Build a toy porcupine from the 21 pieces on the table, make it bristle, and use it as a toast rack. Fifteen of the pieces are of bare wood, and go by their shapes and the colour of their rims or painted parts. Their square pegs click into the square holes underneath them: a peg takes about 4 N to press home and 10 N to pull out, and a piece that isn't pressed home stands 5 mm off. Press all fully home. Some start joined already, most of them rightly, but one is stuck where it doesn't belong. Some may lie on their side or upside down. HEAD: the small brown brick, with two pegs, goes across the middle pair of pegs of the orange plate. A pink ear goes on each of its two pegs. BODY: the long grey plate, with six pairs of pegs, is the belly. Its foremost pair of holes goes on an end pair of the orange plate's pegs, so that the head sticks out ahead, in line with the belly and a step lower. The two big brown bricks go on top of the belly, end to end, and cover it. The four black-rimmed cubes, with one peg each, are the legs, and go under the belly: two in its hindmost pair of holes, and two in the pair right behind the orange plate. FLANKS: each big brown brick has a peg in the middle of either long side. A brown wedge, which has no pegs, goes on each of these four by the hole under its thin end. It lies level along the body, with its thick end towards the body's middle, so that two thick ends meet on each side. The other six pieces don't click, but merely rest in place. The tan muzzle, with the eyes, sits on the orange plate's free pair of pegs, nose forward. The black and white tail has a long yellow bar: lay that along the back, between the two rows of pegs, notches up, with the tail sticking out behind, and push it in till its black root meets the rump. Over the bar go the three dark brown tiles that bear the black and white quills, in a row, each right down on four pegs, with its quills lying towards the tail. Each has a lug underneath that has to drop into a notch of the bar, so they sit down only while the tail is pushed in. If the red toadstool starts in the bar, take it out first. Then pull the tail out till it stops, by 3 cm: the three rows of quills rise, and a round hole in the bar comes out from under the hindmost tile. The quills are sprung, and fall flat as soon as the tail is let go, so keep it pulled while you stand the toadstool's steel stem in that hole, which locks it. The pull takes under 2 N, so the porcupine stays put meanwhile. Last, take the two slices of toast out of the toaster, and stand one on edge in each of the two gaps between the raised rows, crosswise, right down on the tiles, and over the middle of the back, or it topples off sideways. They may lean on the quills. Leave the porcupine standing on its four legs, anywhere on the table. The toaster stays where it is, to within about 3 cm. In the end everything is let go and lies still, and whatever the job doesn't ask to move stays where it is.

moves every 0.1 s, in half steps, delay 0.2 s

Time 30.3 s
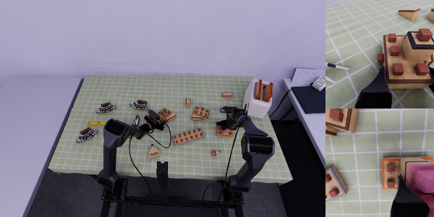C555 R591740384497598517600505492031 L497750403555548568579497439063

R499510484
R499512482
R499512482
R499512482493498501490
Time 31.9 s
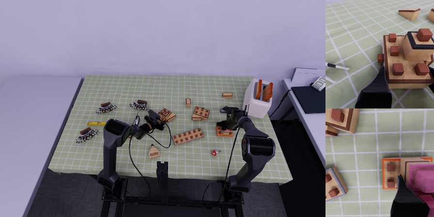C555 R591740383497598520600504492031 L497750403555548568579497439063

R499510493493500501490
R499510493493500501490
R497510494493500501490
R499510493493500501490
R499510490493500501490
R499510487493500501490
R499510487493500501490
R499510484493500501490
R499510484494500503490
R500510483494500503490
R500510483493500501490
R500510483493500501490
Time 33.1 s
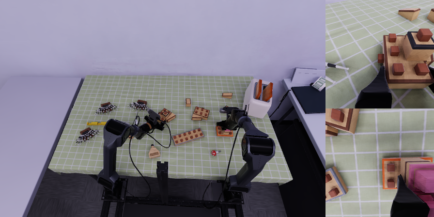C555 R591740383497598520600504493031 L497750403555548568579497439063

R502510482493500501490
R500510480493500501490
R500508483493500501490
R500508486
R501496504
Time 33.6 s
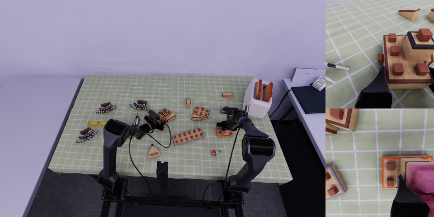C555 R591741382497598518600504493031 L497750403555548568579497439063

R500496508
R500498511
R498498516
R500498514
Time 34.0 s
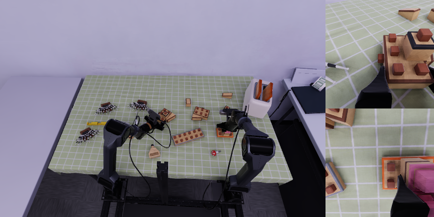C555 R591742381497599517600504493031 L497750403555548568579497439063

R498498513
R500498511
R498498510
R498498510
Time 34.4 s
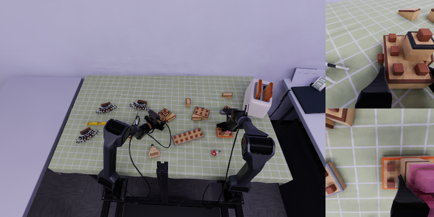C555 R591742381497599515600504493031 L497750403555548568579497439063

R498498510
R498498510
R498498510
R500490506
R500482500501500499490
R500484500
R500484503
R500484506
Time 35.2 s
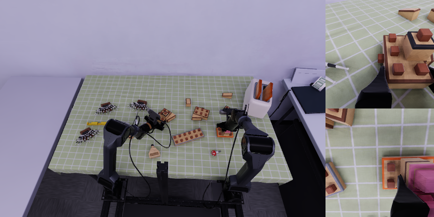C555 R591742381497599515600505493031 L497750403555548568579497439063

R500486506
R498486510
R497486514
R498488516
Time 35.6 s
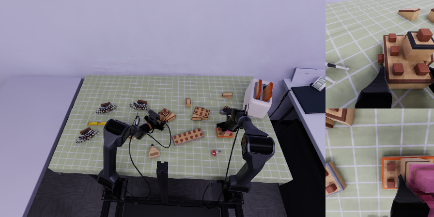C555 R591742381496599514600505493031 L497750403555548568579497439063

R500490511
R501492510
R501492510
R500492508
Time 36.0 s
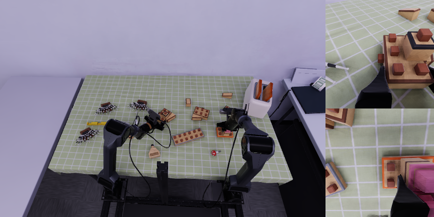C555 R591741382496599514600505492031 L497750403555548568579497439063

R500490508
R500492508
R501492507
R500494506
R500496503
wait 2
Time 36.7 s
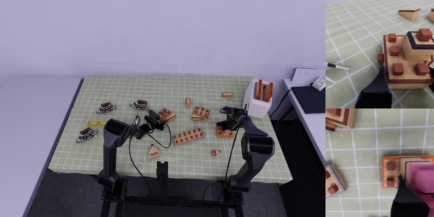C555 R591740382497599515600504492031 L497750403555548568579497439063

R500492500
R499488499499500499490
R500490497
R499494496
R500498494
R500500497
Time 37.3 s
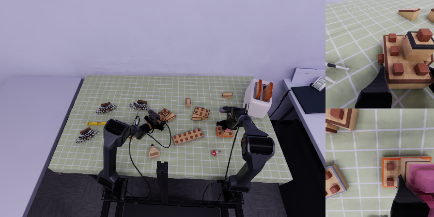C555 R591739383497599515600504492031 L497750403555548568579497439063

R500500494501502501490
R502502490
R502502490
R499506493
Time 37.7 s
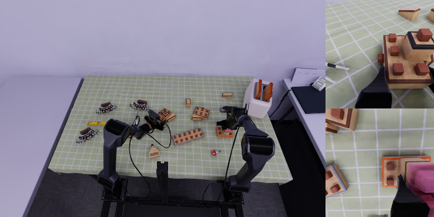C555 R591738383498599515600504492031 L497750403555548568579497439063

R499506496
R499506496
R499506496
R499506496
R500504497
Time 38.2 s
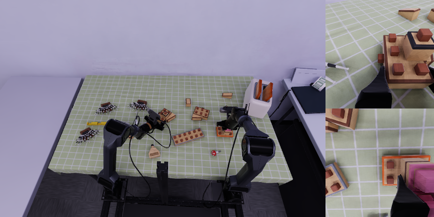C555 R591738382498599516600504492031 L497750403555548568579497439063

hold
hold
hold
R500504500
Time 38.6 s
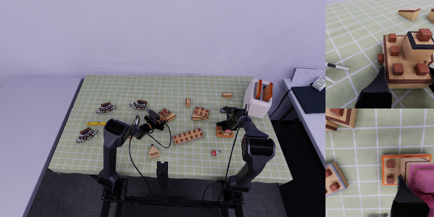C555 R591739382498599515600504492031 L497750403555548568579497439063

R500508500
R500508500
R500508500
R500508500
R500510500
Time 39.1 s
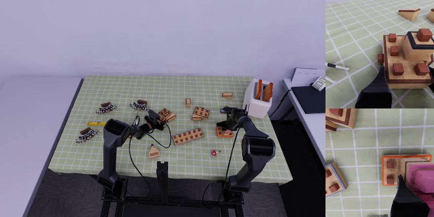C555 R591739382498599516600504492031 L497750403555548568579497439063

R499510499
R500512497
R500512497
R499512499
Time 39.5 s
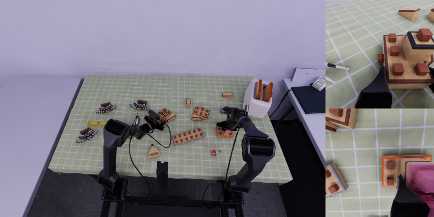C555 R591740382498599517600504492031 L497750403555548568579497439063

R500512500
R499514499
R499514499
R500514497
